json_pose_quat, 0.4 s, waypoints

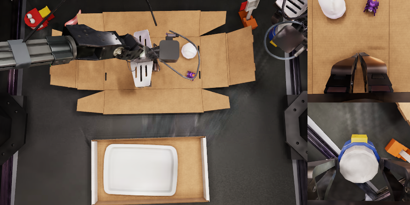R 257 -356 88, -2 -1 -100, 64 77 -2, 60. L 179 -5 17, 1 -41 -91, -100 -2 0, 0. Camera -10 5 717, 12 0 -99, 0 -100 0
{"right": {"position": [0.257, -0.356, 0.088], "rotation": [0.006, -0.342, -0.940, 0.009], "gripper": 0.060}, "left": {"position": [0.179, -0.005, 0.017], "rotation": [0.147, 0.697, -0.685, 0.152], "gripper": 0.000}}

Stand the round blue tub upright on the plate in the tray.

{"right": {"position": [0.247, -0.338, 0.147], "rotation": [0.000, -0.397, -0.918, 0.002], "gripper": 0.019}, "left": {"position": [0.167, -0.008, 0.009], "rotation": [0.145, 0.696, -0.688, 0.148]}}
